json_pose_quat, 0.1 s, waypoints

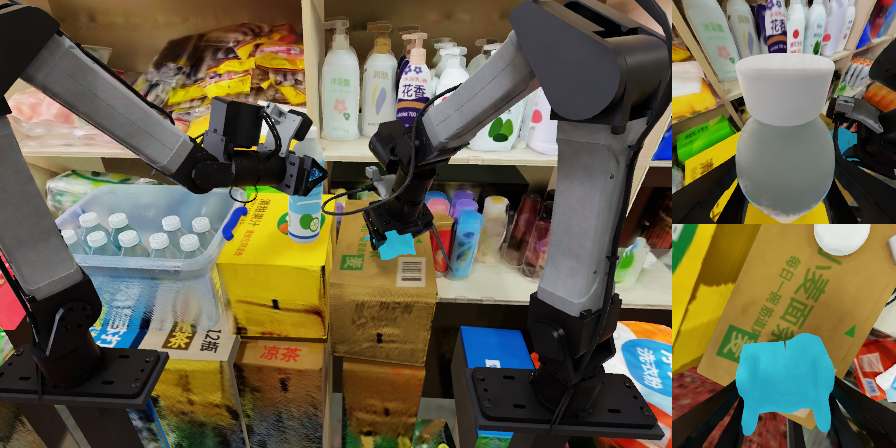R 317 -118 247, 32 14 -94, 43 -90 1, 66. L 348 38 377, 76 -56 -34, -60 -80 0, 61. Camera -319 -54 683, 84 5 -54, 6 -100 0
{"right": {"position": [0.317, -0.118, 0.247], "rotation": [0.036, -0.960, -0.216, -0.175], "gripper": 0.066}, "left": {"position": [0.348, 0.038, 0.377], "rotation": [0.180, 0.776, -0.258, 0.547], "gripper": 0.061}}

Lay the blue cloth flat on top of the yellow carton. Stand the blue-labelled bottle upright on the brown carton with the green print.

{"right": {"position": [0.326, -0.112, 0.273], "rotation": [0.045, -0.956, -0.211, -0.200], "gripper": 0.060}, "left": {"position": [0.352, 0.036, 0.417], "rotation": [0.191, 0.753, -0.249, 0.579], "gripper": 0.021}}
